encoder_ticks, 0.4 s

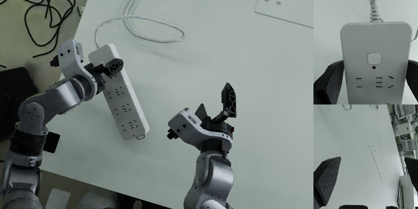R joints -24 -26 48 -39 -55 71 31, 316 -72 179, 90 16 -41, 44 -37 82, 81. L joints -22 31 7 -3 -105 46 55, 335 167 108, 63 -21 -74, 42 -71 56, 69. Camera 140 -5 915, 18 5 -98, 29 -96 0
1772,1757,2589,1603,1418,2861,2395,81,1801,2400,2131,2013,852,2575,2674,69

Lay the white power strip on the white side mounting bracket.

1777,1770,2583,1610,1385,2852,2420,82,1825,2513,2217,2091,810,2804,2664,28
